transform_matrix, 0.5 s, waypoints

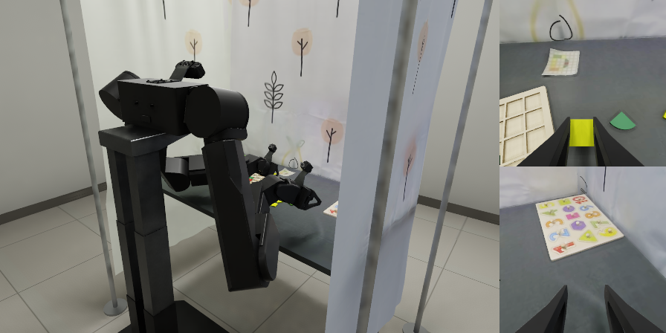R 332 -300 114, 82 -34 -45, -39 -92 0, 38. L 572 30 54, 85 0 -52, -3 -100 -5, 23. Camera -559 -776 589, 72 60 -34, 64 -77 0
right matrix: 0.415 -0.386 0.824 0.332 -0.175 -0.922 -0.344 -0.300 0.893 -0.001 -0.451 0.114; gripper: 0.038
left matrix: 0.520 -0.034 0.853 0.572 -0.064 -0.998 -0.001 0.030 0.852 -0.054 -0.521 0.054; gripper: 0.023

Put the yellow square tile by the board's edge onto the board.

right matrix: 0.415 -0.385 0.824 0.332 -0.174 -0.923 -0.344 -0.300 0.893 0.000 -0.450 0.114
left matrix: 0.488 0.223 0.844 0.586 0.024 -0.970 0.242 0.139 0.872 -0.098 -0.479 0.046; gripper: 0.017
